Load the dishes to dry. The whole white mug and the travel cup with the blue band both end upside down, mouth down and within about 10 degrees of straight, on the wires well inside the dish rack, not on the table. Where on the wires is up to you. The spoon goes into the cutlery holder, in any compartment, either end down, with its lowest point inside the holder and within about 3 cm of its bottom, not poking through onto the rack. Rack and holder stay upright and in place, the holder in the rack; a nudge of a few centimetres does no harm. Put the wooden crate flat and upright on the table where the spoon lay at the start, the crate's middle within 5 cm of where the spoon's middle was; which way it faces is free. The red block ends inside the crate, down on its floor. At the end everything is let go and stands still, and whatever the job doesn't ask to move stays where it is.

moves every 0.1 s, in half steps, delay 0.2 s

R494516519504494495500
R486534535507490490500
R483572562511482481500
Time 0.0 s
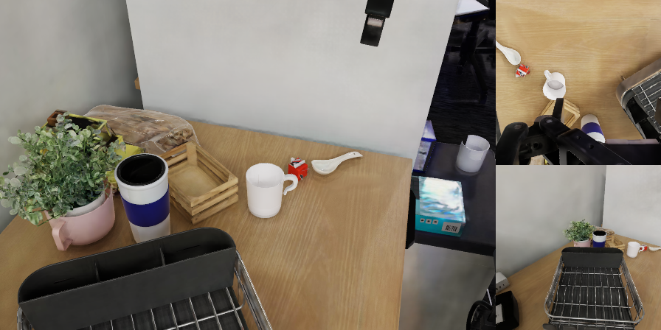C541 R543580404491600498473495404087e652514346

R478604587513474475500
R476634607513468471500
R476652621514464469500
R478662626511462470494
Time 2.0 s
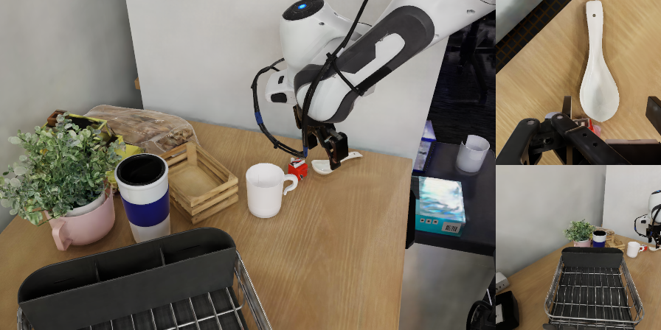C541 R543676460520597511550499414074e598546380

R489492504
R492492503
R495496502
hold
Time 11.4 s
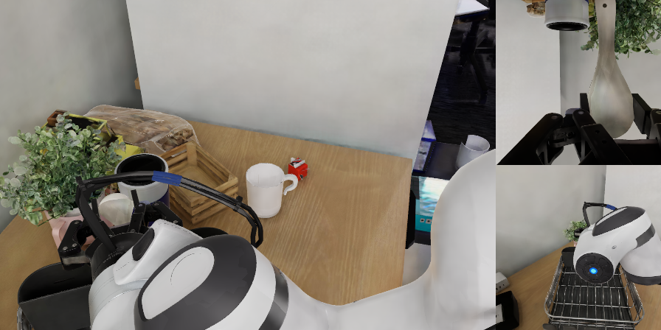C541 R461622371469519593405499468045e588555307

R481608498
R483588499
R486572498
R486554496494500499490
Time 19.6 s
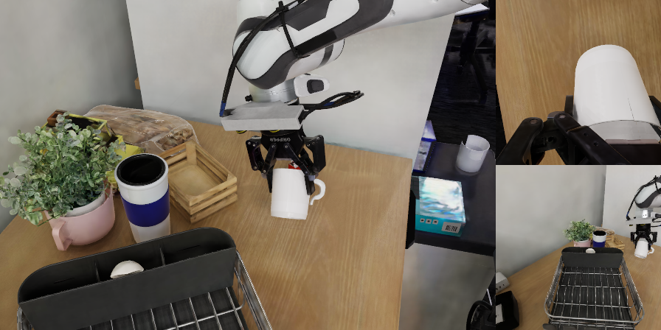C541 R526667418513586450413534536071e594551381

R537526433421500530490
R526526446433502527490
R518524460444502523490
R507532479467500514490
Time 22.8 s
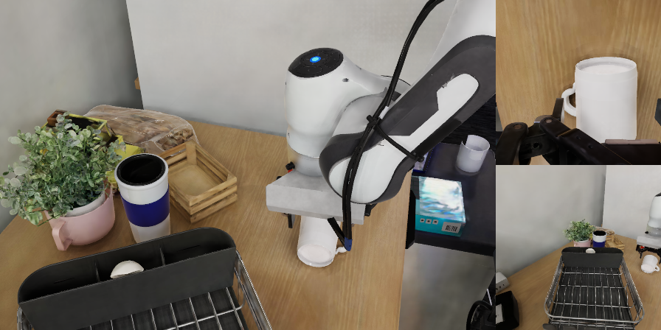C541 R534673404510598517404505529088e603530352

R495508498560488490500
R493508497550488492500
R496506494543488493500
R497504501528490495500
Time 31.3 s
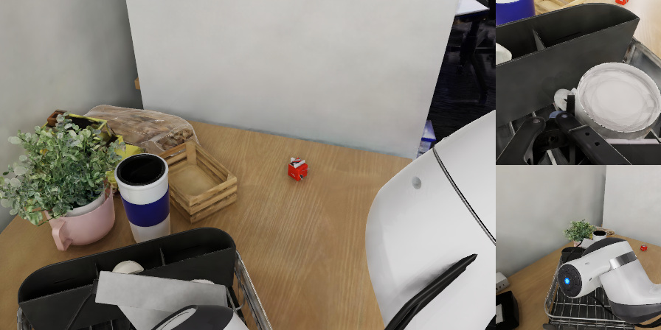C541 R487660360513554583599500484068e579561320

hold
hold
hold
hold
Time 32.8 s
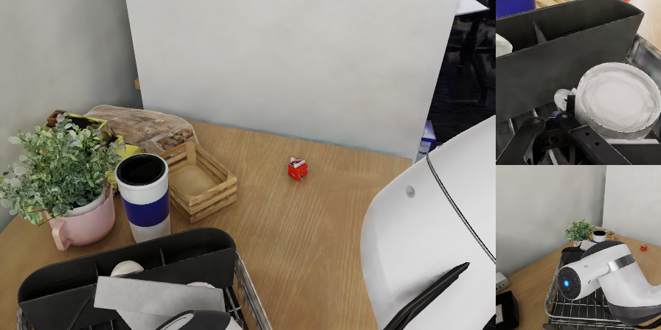C541 R487662360513554583599499485068e579562320

R501502498499500502520
R501502498499500502520
R501502498499500502514
R497494481500502500500
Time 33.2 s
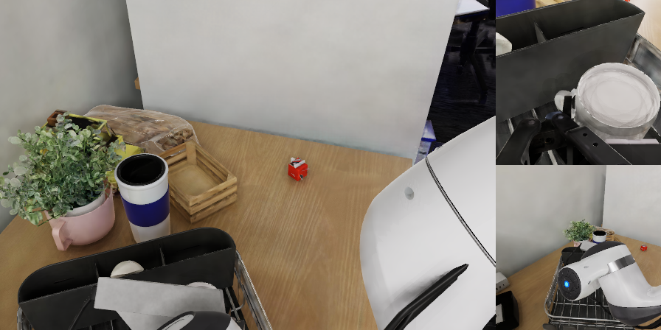C541 R487662360513554583599499485086e579562320

R496484465
R490468439
R484458418
R503450416494504504500
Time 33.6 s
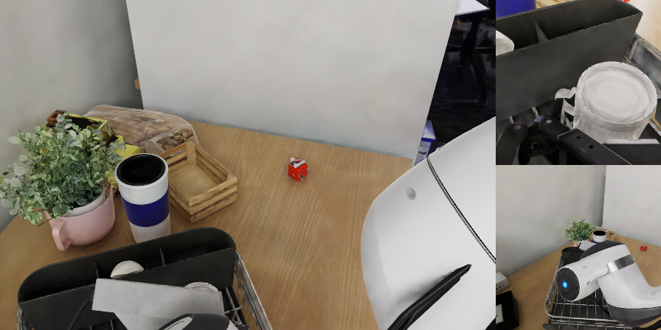C541 R487660357513554583599499485088e579562319

R522446418487506509500
R549442439469512519500
R573428456454518530500
R590416479441524539500
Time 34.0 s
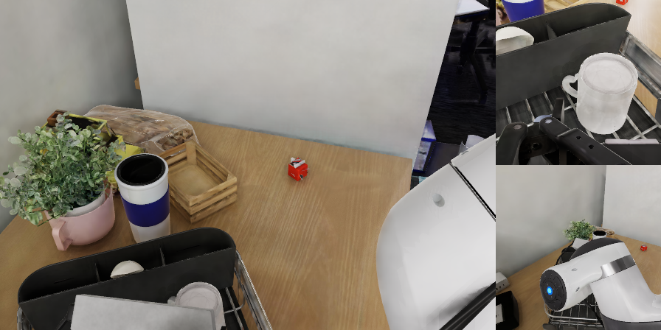C541 R485653346511556582599502485088e582557318

R605408495432528544500
R611410513426534548500
R611418522425536550500
R603428533426538548500
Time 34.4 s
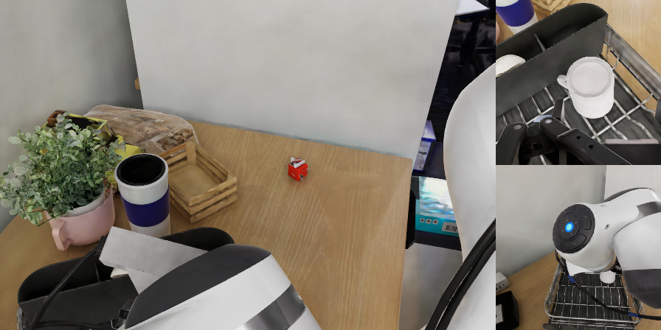C541 R492638345504580559594518470088e597537327

R596438541425538545500
R582446548427540544500
R568450555427542544500
R552456565432544544500
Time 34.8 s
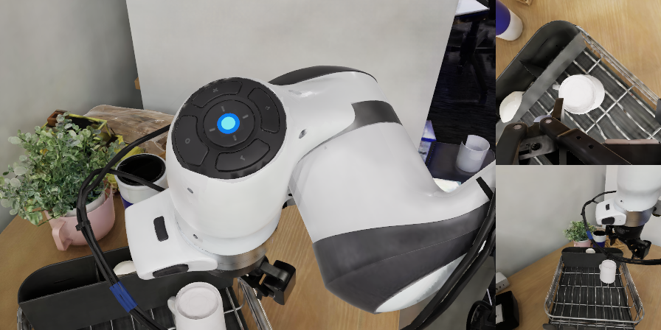C541 R500628352494595532583523450088e614522338

R540460571433544542500
R526468578438544540500
R516472582441544539500
R495484590446544537500
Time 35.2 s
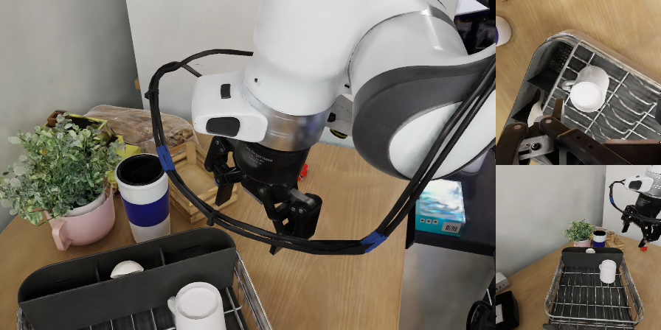C541 R504621365476597499564516425088e628517345

R478494598449544536500
R468506604451544535500
R461518610454542534500
R449534613458542534500
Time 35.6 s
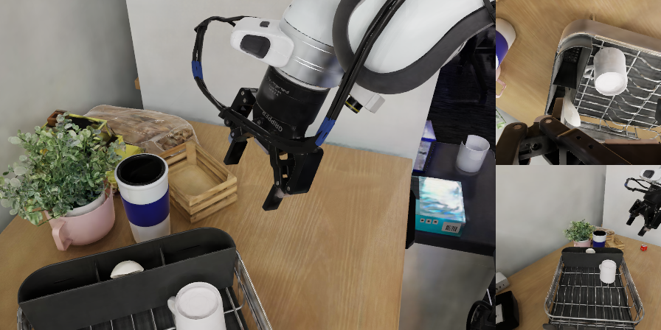C541 R502619377459590482549505413088e629517348

R437544614463542534500
R428560612469540534500
R420572609474540534500
R416584603479538537500
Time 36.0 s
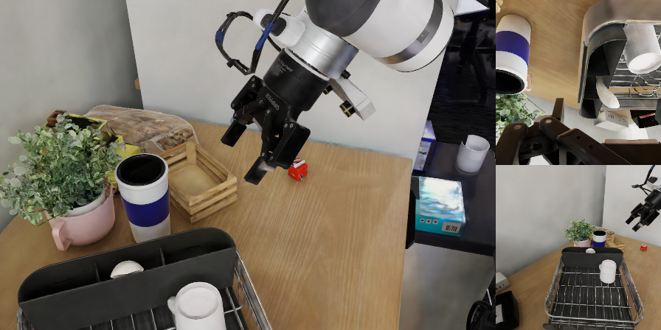C541 R495625394438574475531493405088e619521353

R416592598484536536500
R417600592490536537500
R419606588496536538500
R423612579501534538500
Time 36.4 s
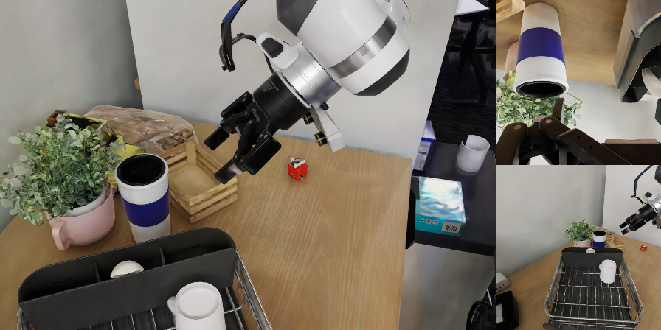C541 R486636405424561479519491402088e607529358

R426616572506534536500
R436612559508532530500
R445606550510530526500
R465586535509526519500
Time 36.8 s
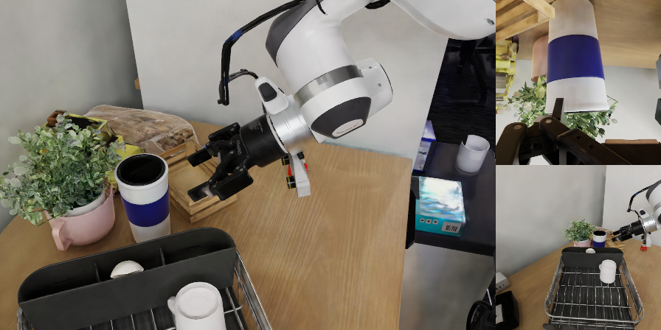C541 R474654413410543493505496400088e593542364

R484568526507524514500
R495540520503518508500e472532485
R503516519502514505500e482514481
R503502517502510501500
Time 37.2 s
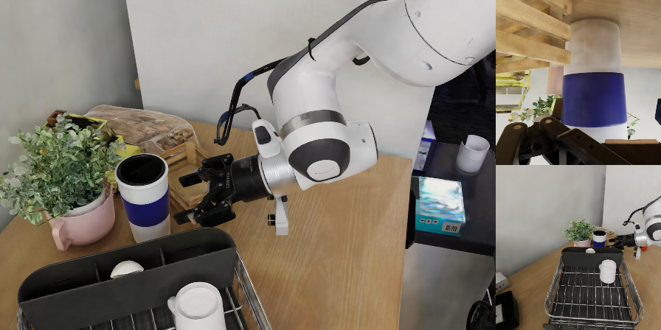C541 R470665414407536501499499400088e586550366

R505496518502510501500
R505498518500510500500
R508500517498510499500
R509502513499508497500
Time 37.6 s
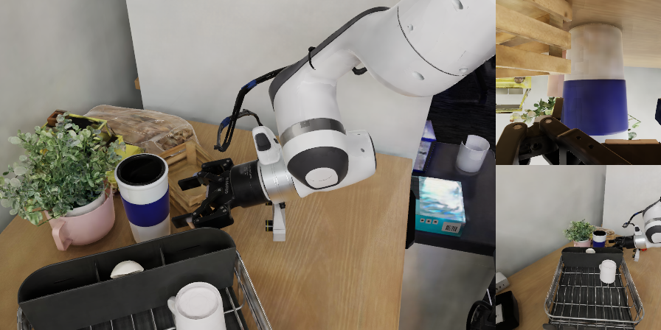C541 R470665415406535502498500400088e585552365

R508506506499506497500
R508508501
R507508499
R507506499
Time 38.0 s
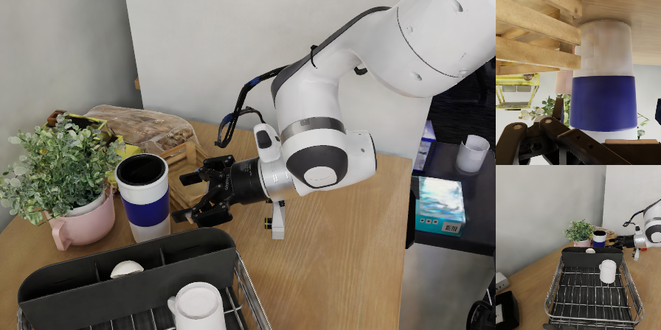C541 R470664417406535505494500400088e585552364

R504502500
hold
hold
hold
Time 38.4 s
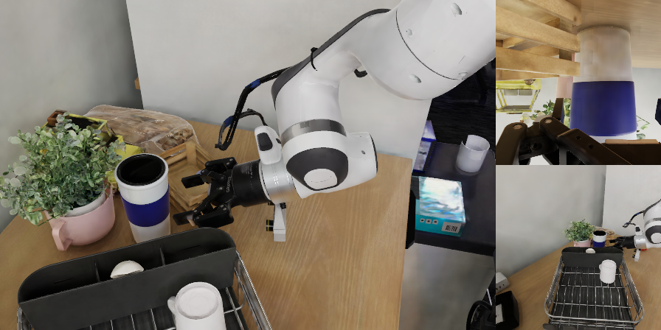C541 R471665417407536506494500400088e584552364

R501496498
R501496498
R501496498
R501496498
R501496498
R501496498
R477508503
R454518505498502499500
R433526507
R419534510e454574486
R420540508e452580485
R426544508
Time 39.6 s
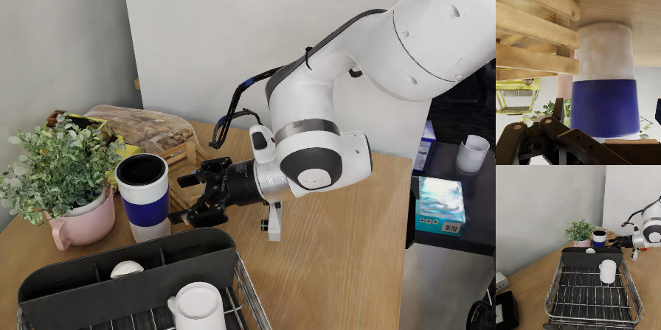C541 R466665416407536506493498400088e583555363

R437540509
R446534513
R455526517
R459522517
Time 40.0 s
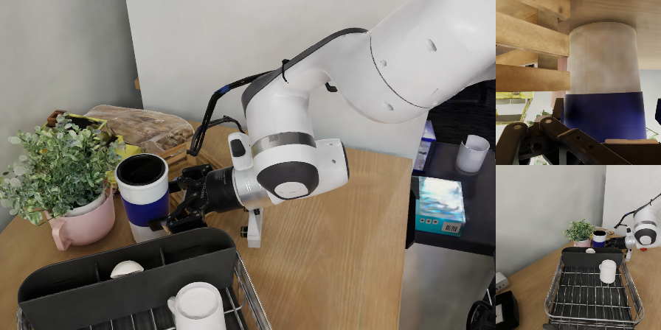C541 R458669416407537505493498400088e578562361

R473514512504500502500
R486508507
R490508507
R493508506e492516490
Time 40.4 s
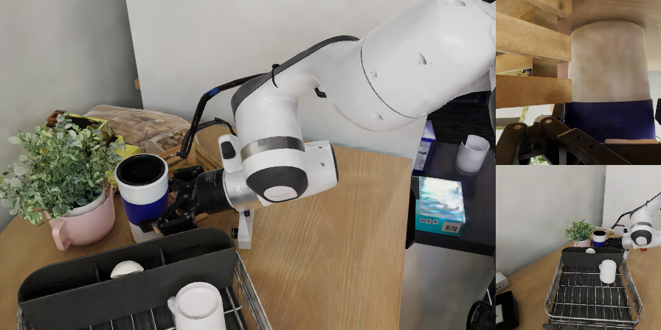C541 R456670416407536506493498400088e577564361

R493508506504498502460e490516489
R491508505504498502460
R493510501502498501460
R493512501502498501460
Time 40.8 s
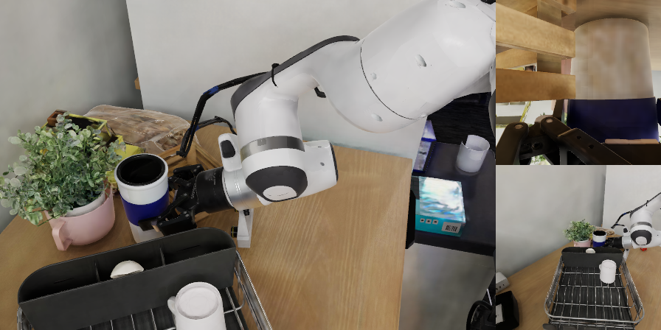C541 R456669417407537506493499400080e577564361

R499498497500498500460
R507484494499498497460
R509468495
R511452494500496496490
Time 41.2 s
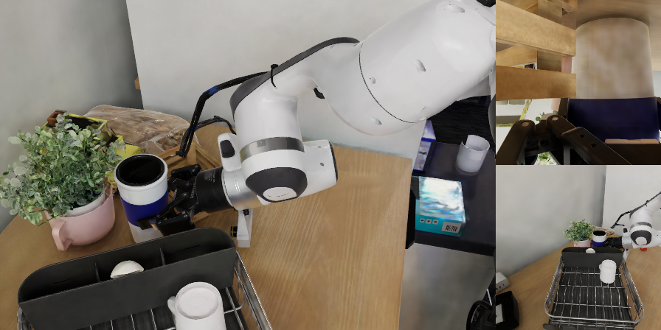C541 R455669417407536506493499400080e577564359

R520434496503494493490
R527422493507490490490
R544410491511486485490
R557402491515482482490
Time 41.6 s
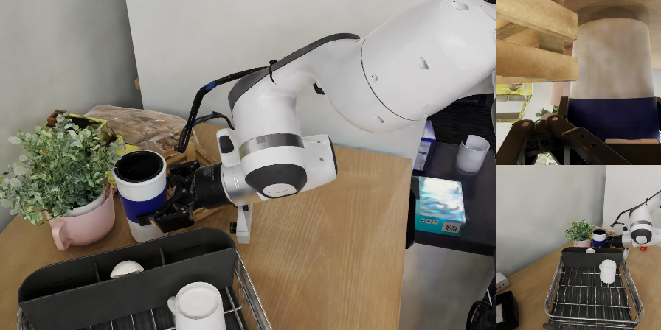C541 R455665417407537505494501400080e578562359

R581396490522474475490
R598392492529468469490
R612404496533460465490
R617416498537456462490
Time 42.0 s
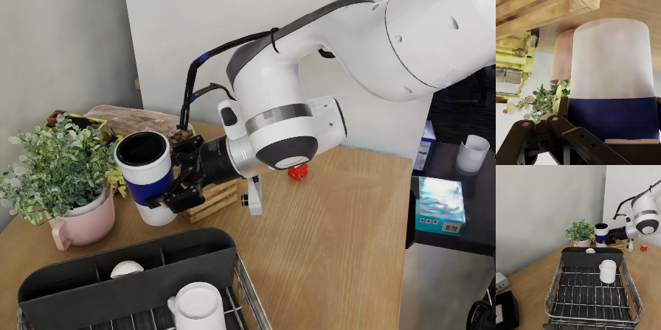C541 R464652418413549498509513401080e584550357

R620444497540452459490
R619466499541448457490
R617494498543448454490
R614512501544448452490
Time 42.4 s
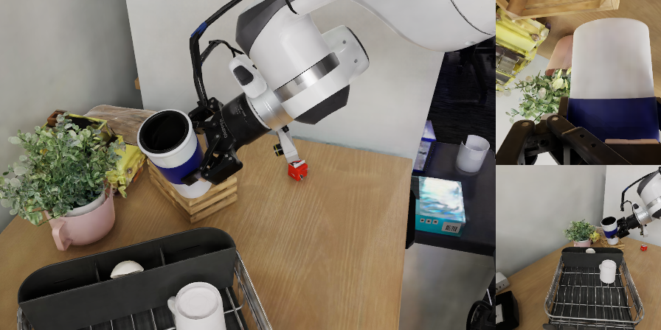C541 R477646420424565492533527409080e591541356

R608534503547448449490
R604552507549450445490
R601562504550452443490
R599570503550454442490
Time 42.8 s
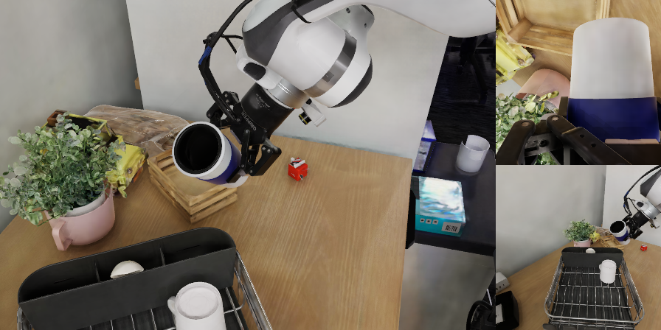C541 R495652422450586493566532432080e593538352

R595578499552456438490
R593584498553458436490
R590578490550462433490
R589572483548464432490
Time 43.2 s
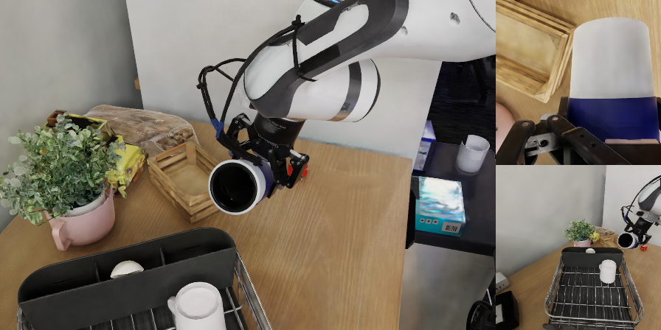C541 R508663421475597503585523452080e591540344

R573554485543472443490
R562540484537478451490
R532536497524484471490e480536456
R508536506513488486490e483526494
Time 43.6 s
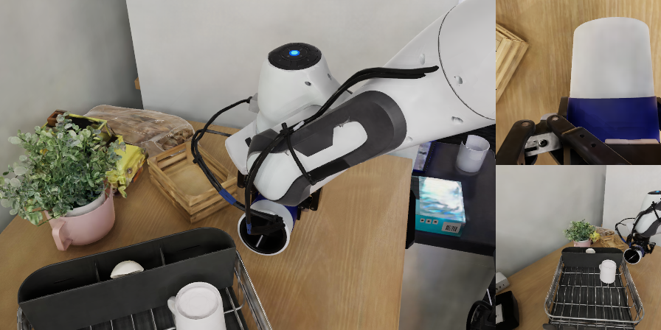C541 R518674416504597524595504469080e585548331

R502532516507490494490
R497526521503492497490
R502512516502494496490
R505500509500494496490
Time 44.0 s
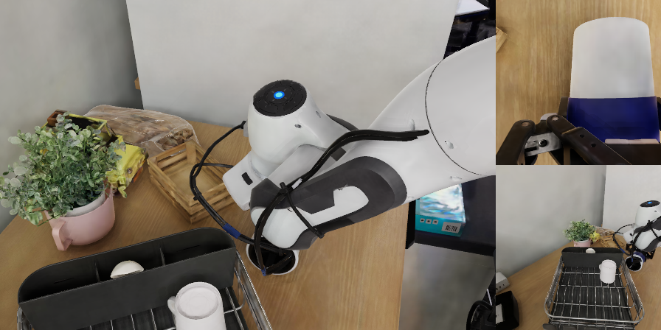C541 R520679415507596527596501471080e583552326

R504496506500494496490
R504496506500494496490
R504496506500494496514
R504496506500494496508
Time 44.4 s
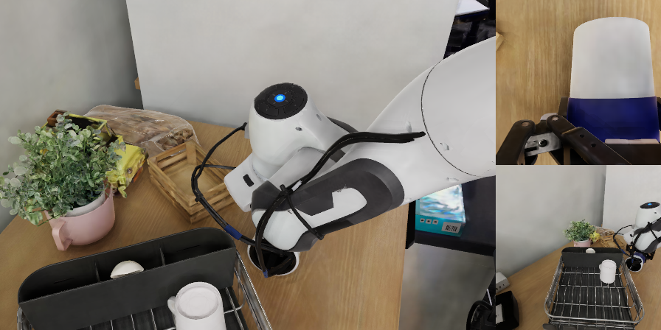C541 R520680415507596527596501471080e582552327

R504496506500494496508
R502496505499494497506
R506480492498498499500
R508464477496500500500
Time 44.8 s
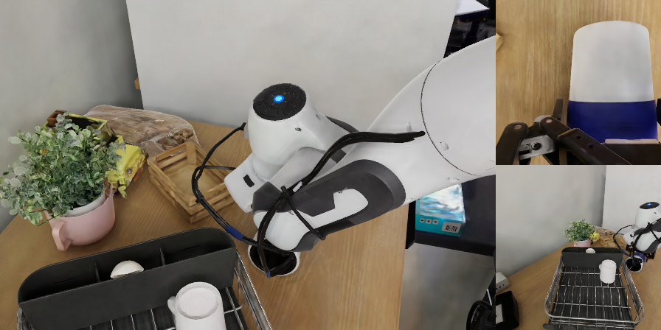C541 R521679417509595529596499473088e583552327

R499450473480500506500
R493444473463498510500
R498452495444498517500
R497462516431496522500
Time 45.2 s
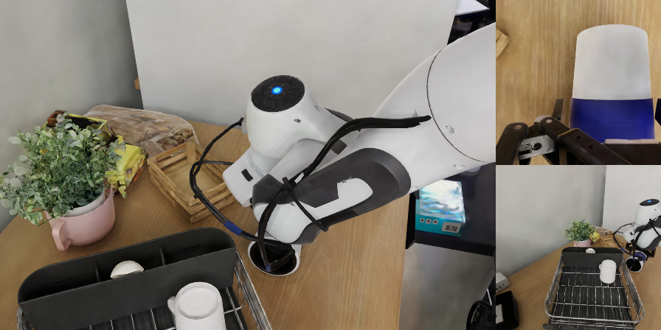C541 R520674415508597522596498473088e585547334

R494486541420498527500
R490506557417498528500e509518684
R486516551421498528500
R482526540429498527500
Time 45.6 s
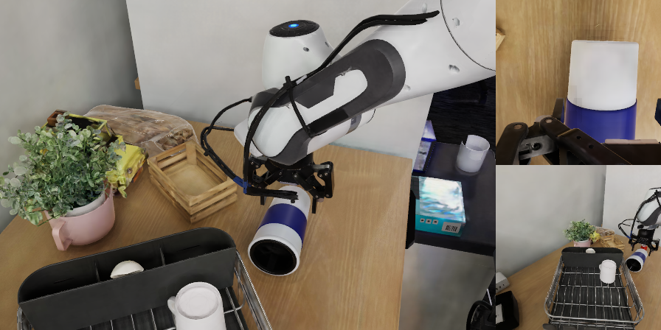C541 R523671421500599489596497474088e589543350

R486528520442500522500
R491532505453500516500
R484534491470500508500
R475532482482498505500
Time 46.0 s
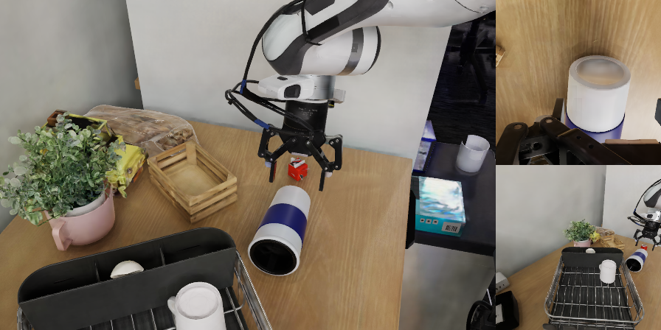C541 R527669429489590458596499473088e591547370

R470526480491498505500
R468522479495498506500
R473520481495500506500
R477520483495500506500
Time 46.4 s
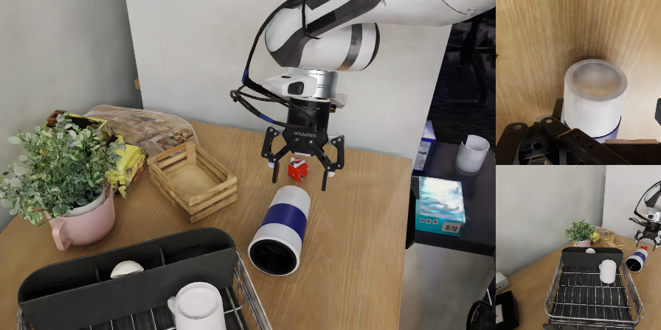C541 R526671429490588454596498474088e591550375

R482520485496500505500
R489518491
R495510498
hold
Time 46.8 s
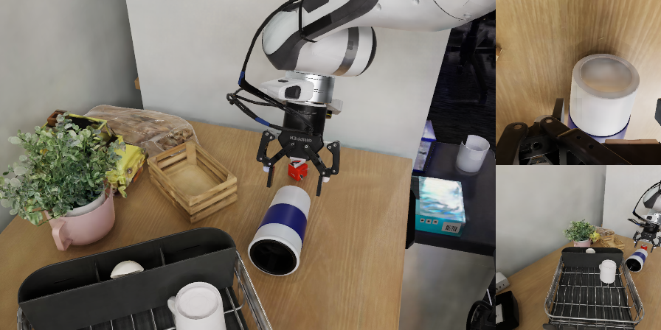C541 R524673426487586451596499473088e590551375

R501496503
R503492503
R504494502
R503496499
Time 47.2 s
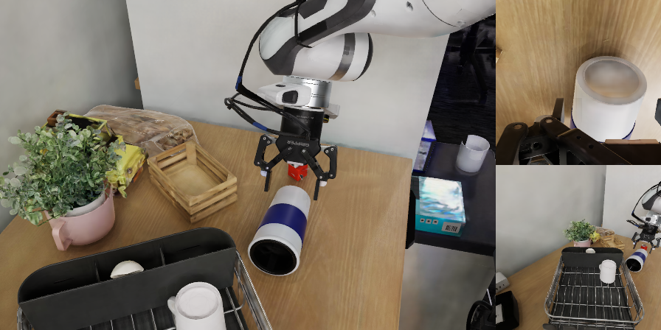C541 R523674427487587452596500474088e589553375

R502498496
R502498496
R502498496
R502498496
R502498496
R499516488500502500500
R495536478501504503500
R494546475
R495556476
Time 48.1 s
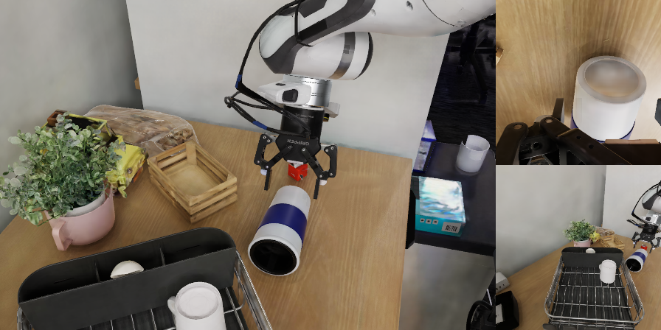C541 R523674425486586451596500473088e589553374

R497552483
R496546489
R498528495e502504510
R501516498503500499500e508498512
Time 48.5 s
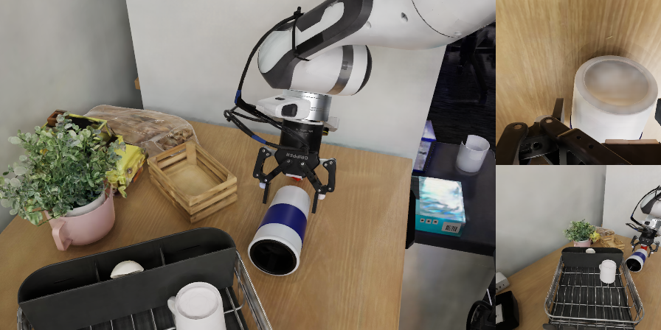C541 R522680422486586451596500473088e587554373

R502508501
R506504505
R507502508502502496460
R507502508503502497460
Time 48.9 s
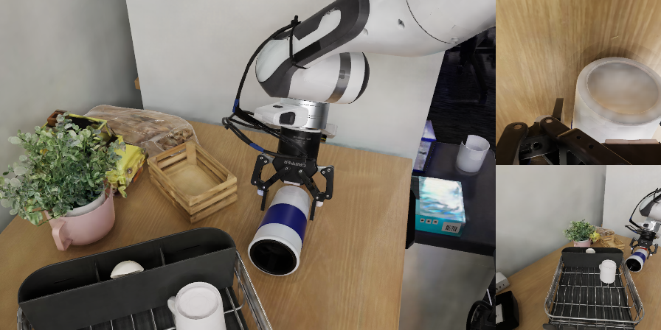C541 R521681421486586451596500473088e587555374

R507500508502500496460
R505498502501500498460
R511476496500502496460
R518456490501502494460
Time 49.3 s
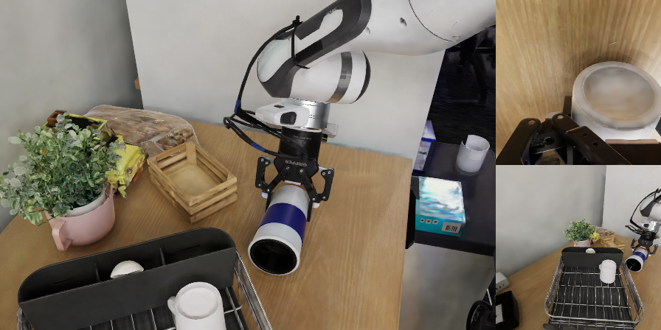C541 R522682422486586451596500472073e588554375

R520420480502500490490
R523390469505496489490
R523356444513490482490
R526336424520484476490
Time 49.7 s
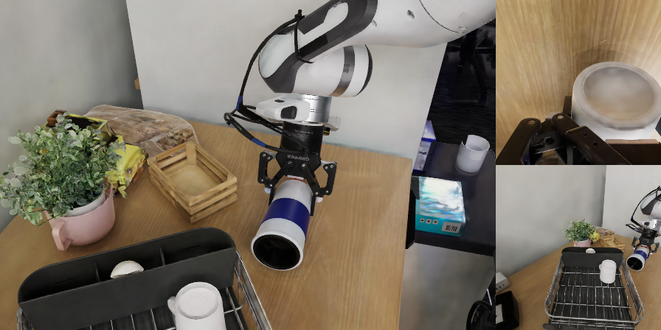C541 R524673422491588454596496473073e592547371

R509332407533478475490e570386393
R494336396540474479490e575394391
R475350390545472483490
R461364392548472486490
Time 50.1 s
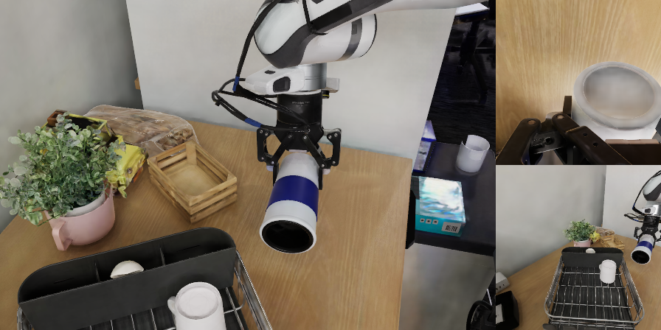C541 R524652414506594468598488482073e598536361

R441378397552472491490
R424388402555472494490
R408406403560472498490
R395416407562472499490
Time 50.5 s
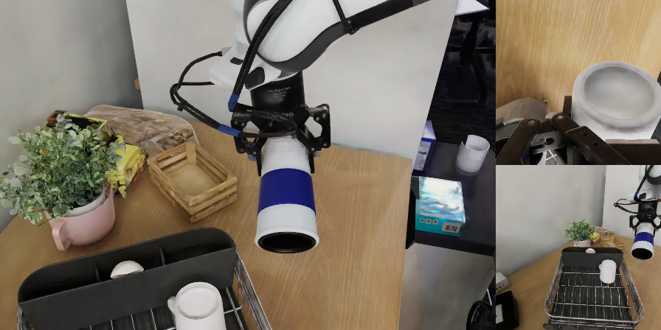C541 R514630396515599501599485495073e607527347

R382428407564472505490
R373438408567470508490
R365450406568472511490
R358462405569472513490
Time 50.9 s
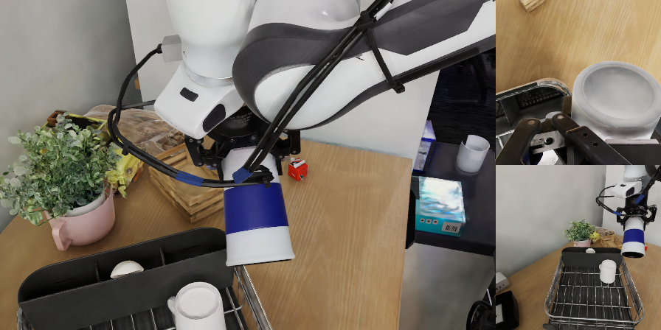C541 R499618379508594534599489507073e607527336

R351476407571474517490
R347484407572474519490
R347498407574474525490e419600398
R345504406575474527490e418616395
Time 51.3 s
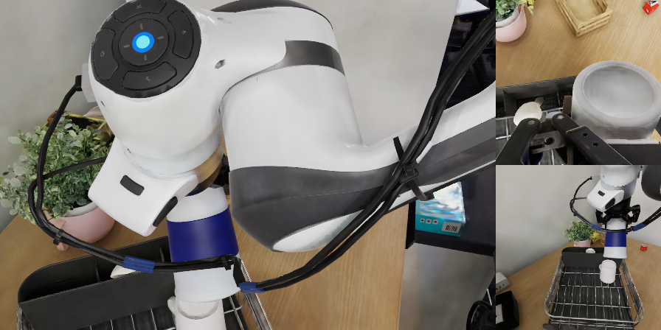C541 R482614365495580560598493518073e602532326

R360516411566476528490
R373526416560480527490
R404532439543484522490
R430532462532490517490
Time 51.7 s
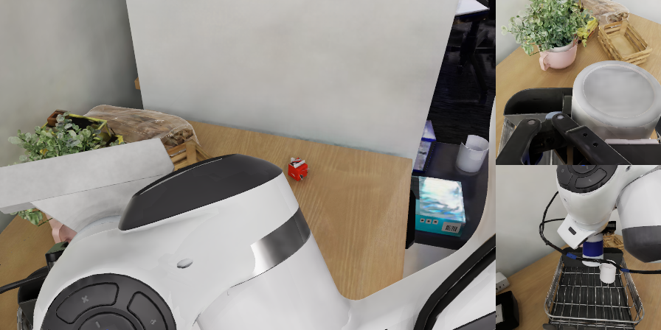C541 R464618350476556580595499530073e594543314

R456548487517494510490
R472564505509498504490
R476562513505500502490
R477558516505500502490
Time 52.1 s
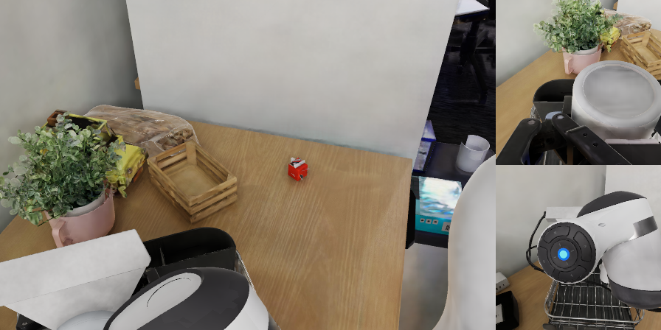C541 R458630346470547583594501534073e588554308

R478548514505500502490
R480540511507500503490
R486528507508502501490
R493518506509502500490
